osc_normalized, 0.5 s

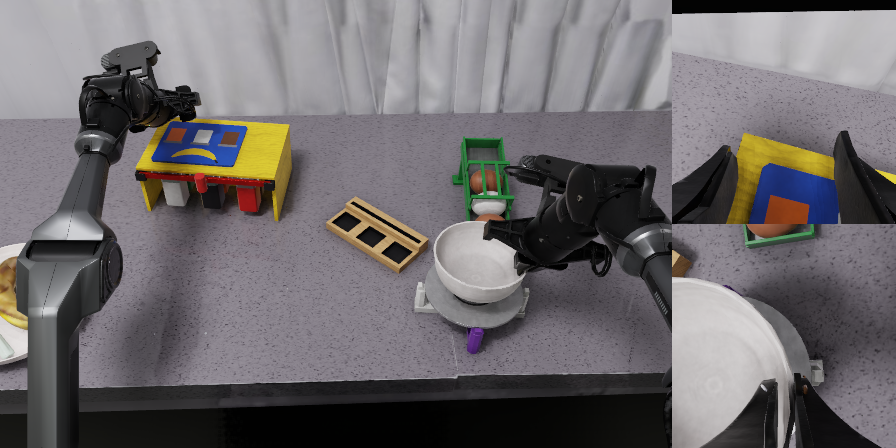R 319 -252 118, 42 10 -90, -13 -98 -17, 8. L 648 276 130, 79 -7 -61, 7 -98 21, 61. Camera -251 0 726, 72 0 -69, 0 -100 0

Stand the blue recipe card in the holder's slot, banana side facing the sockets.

[0.000, 0.000, 0.000, 0.000, 0.000, 0.000, 1.00, -0.001, 0.000, -0.002, 0.000, 0.000, 0.000, -0.19]
